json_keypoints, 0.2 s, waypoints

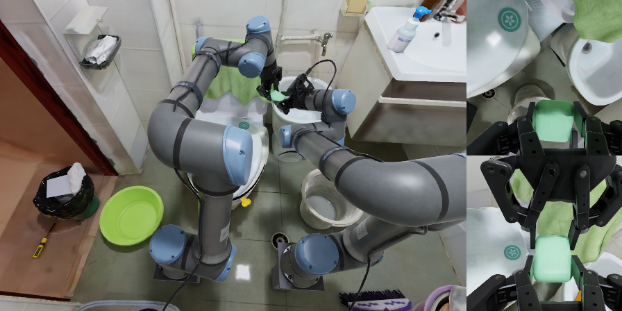R 586 -133 692, 63 53 -57, 76 -57 32, 48. L 609 -103 693, 7 -30 -95, 78 -57 24, 48. Camera -179 28 1376, 56 2 -83, 6 -100 2
{"right": {"points": [509.6, -196.2, 760.2, 559.8, -113.4, 681.6, 611.3, -152.1, 703.1]}, "left": {"points": [600.4, -67.4, 807.5, 635.9, -122.4, 701.3, 582.5, -83.4, 685.1]}}

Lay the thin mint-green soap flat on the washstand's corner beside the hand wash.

{"right": {"points": [509.4, -196.3, 760.3, 574.7, -124.7, 688.2, 596.1, -140.7, 697.2]}, "left": {"points": [600.5, -66.5, 808.4, 651.4, -132.7, 706.7, 566.9, -71.1, 681.3]}}
